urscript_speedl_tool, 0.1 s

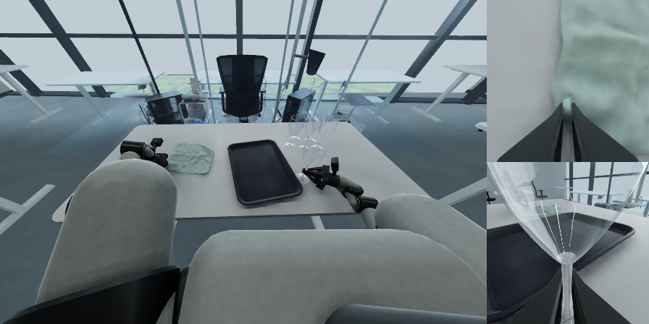R 287 484 409, -88 4 47, 47 0 88, 9. L -409 525 492, 1 85 53, 100 -2 1, 9. Base. Camera 547, 0 72 69, 100 0 0

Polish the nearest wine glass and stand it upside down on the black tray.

speedl(in_tool([0.147, 0.039, -0.041, -0.02, 0.04, -0.15]), a=5) # right
rq_move(255) # right
speedl(in_tool([0.091, 0.034, -0.133, 0.07, -0.06, 0.26]), a=5) # left
rq_move(255) # left
set_base([0.000, 0.000, 0.00])
